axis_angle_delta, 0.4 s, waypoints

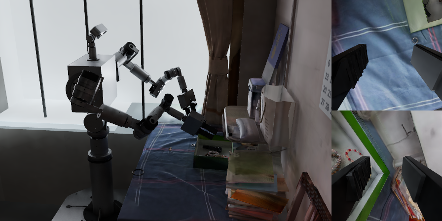R 579 -49 165, 89 -9 -45, 34 -53 78, 46. L 465 250 143, 32 -13 -94, -35 -94 1, 64. Camera 512 -1773 921, -10 93 -34, 99 11 0

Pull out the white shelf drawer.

right position: 0.6 -2.3 4.1; rotation: -0.78 -0.55 0.29 31.0; gripper: 4.5
left position: 0.0 0.0 0.0; rotation: -0.04 -1.00 0.02 0.4; gripper: 6.5
